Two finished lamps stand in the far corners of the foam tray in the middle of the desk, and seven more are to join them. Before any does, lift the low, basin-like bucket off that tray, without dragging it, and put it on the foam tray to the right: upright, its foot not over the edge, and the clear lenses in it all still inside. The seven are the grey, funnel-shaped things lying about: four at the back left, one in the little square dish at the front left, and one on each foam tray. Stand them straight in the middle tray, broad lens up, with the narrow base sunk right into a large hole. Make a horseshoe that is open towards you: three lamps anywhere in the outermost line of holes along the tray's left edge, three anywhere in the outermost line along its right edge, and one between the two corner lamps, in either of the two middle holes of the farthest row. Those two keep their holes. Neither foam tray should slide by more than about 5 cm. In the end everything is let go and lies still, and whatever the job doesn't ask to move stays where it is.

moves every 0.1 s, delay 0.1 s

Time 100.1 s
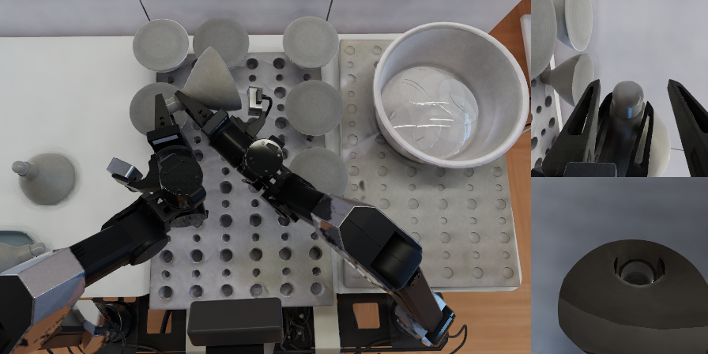C578 R465660319424484564489599511031 L459660316473519594493402518055

R497497496
R498497497
R498498498 L502498489
R499498499 L505496478
R500498499 L506494468500502501500
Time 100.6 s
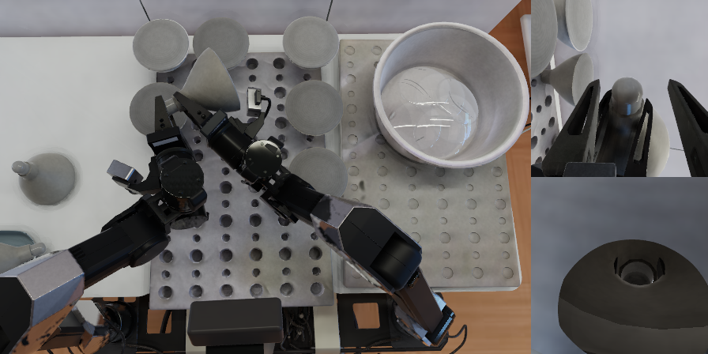C578 R464660319424484563489599511031 L459659314472519594493402518055

L504496466499502503500
L490501471497504509490
L480506477495505515490
R497504491504497496490 L469510483494505517494
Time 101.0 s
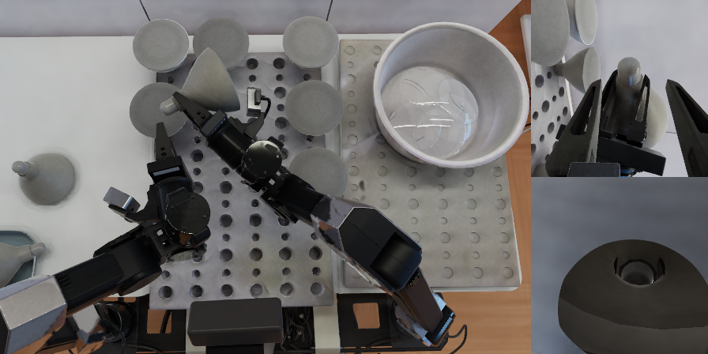C578 R464660318424484563489599511031 L459658302474519595501402520050

R493508483508493492490 L467511487494505517500
R491513475510490489490 L465513490495504517500
R491515473510489488490 L463513492495503516500
R491516471510489489490 L463514492495503516500
